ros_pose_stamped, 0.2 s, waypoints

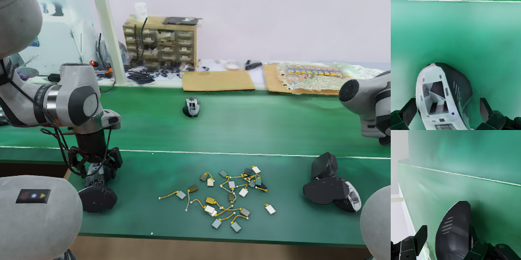R 529 -690 54, 9 -84 -53, -6 52 -85, 64. L 322 345 9, -26 1 -97, 2 -100 -1, 89. Camera -128 25 647, 73 3 -68, 4 -100 0
right_pose: {position: {x: 0.5285, y: -0.6902, z: 0.0537}, orientation: {x: -0.049, y: 0.873, z: -0.485, w: 0.025}}
right_gripper: {position: 0.0637}
left_pose: {position: {x: 0.3224, y: 0.3448, z: 0.0093}, orientation: {x: -0.991, y: -0.009, z: 0.132, w: 0.005}}
left_gripper: {position: 0.0892}

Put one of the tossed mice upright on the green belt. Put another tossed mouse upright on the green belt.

right_pose: {position: {x: 0.5295, y: -0.6874, z: 0.0512}, orientation: {x: -0.052, y: 0.881, z: -0.469, w: 0.029}}
right_gripper: {position: 0.0663}
left_pose: {position: {x: 0.3247, y: 0.3479, z: 0.0045}, orientation: {x: -0.991, y: -0.012, z: 0.136, w: 0.005}}
left_gripper: {position: 0.0492}
